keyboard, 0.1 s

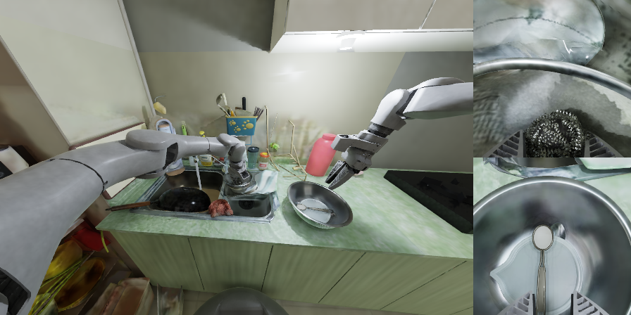R 407 379 441, -25 97 7, 24 0 97, 29. L 15 551 665, 6 91 40, -86 25 -44, 47. Base. Camera 554, 0 49 87, 100 0 0

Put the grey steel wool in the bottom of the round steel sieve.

L> x3
